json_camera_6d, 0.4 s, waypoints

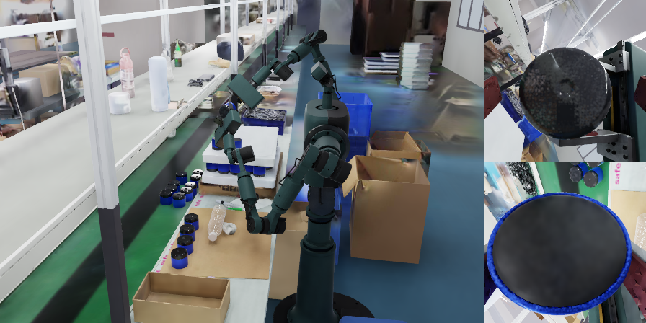R -58 -228 2007, -70 71 4, 71 70 -7, 59. L -73 -207 1975, -11 -70 71, 49 -66 -57, 84. Camera 897, 0 -94 -34
{"right": {"position": [-0.058, -0.228, 2.007], "rotation": [0.081, 0.024, 0.996, 0.710, 0.701, -0.074], "gripper": 0.059}, "left": {"position": [-0.073, -0.207, 1.975], "rotation": [-0.863, -0.292, -0.413, 0.495, -0.657, -0.569], "gripper": 0.084}}

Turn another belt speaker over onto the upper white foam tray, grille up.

{"right": {"position": [-0.053, -0.241, 2.013], "rotation": [0.090, 0.027, 0.996, 0.710, 0.699, -0.083], "gripper": 0.044}, "left": {"position": [-0.078, -0.211, 1.963], "rotation": [-0.865, -0.286, -0.413, 0.489, -0.664, -0.566], "gripper": 0.083}}
